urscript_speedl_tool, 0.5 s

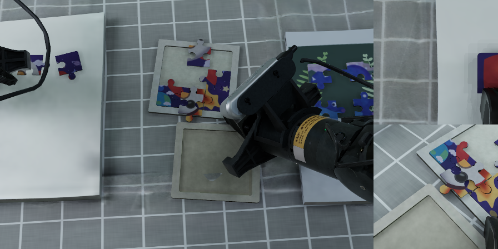R 49 695 343, -55 64 54, 71 1 71, 0. L -260 663 392, -2 92 39, 100 -1 8, 8. Camera 711, -1 90 43, 100 2 0

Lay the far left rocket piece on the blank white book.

speedl(in_tool([0.000, 0.000, 0.000, 0.00, 0.00, 0.00]), a=5) # right
rq_move(255) # right
speedl(in_tool([-0.013, -0.002, 0.017, 0.01, -0.05, 0.00]), a=5) # left
rq_move(249) # left
